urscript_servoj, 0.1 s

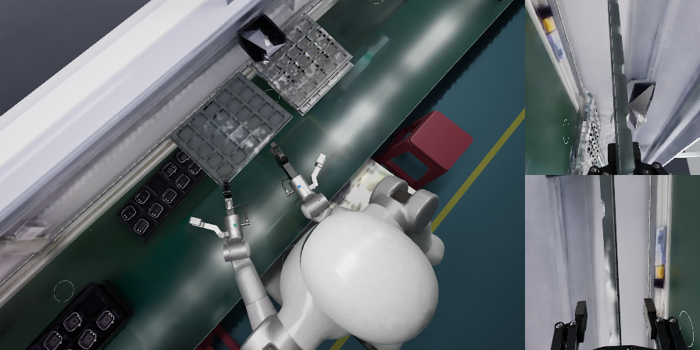R joints -36 6 -19 -112 93 -33 16, 377 -202 163, 97 -22 -1, -1 0 -100, 52. L joints 16 9 21 -100 -91 15 -9, 424 0 162, 81 -59 1, 0 1 100, 12. Camera 169 75 1142, 17 -18 -97, -72 -69 0
servoj([-0.6201, 0.1077, -0.3387, -1.9536, 1.6281, -0.5724, 0.2729]) # right
rq_move(66) # right
servoj([0.2833, 0.1588, 0.3625, -1.7490, -1.5891, 0.2622, -0.1552]) # left
rq_move(212) # left

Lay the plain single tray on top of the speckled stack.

servoj([-0.5960, 0.1251, -0.3777, -1.9359, 1.6313, -0.6069, 0.2791]) # right
rq_move(70) # right
servoj([0.2736, 0.1674, 0.3840, -1.7443, -1.5939, 0.2455, -0.1503]) # left
rq_move(253) # left
